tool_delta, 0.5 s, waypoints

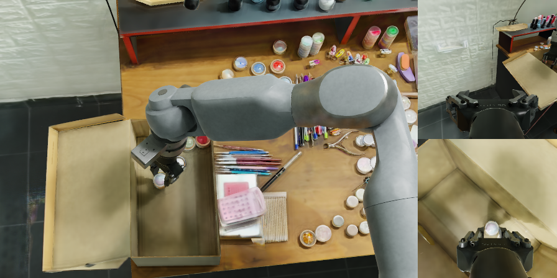R -114 1168 296, -16 97 -18, -73 1 69, 34. L -561 935 101, 23 59 78, 96 1 -29, 102. Camera 1201, 0 95 32, 100 0 0

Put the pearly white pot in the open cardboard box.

R498500514500500499493
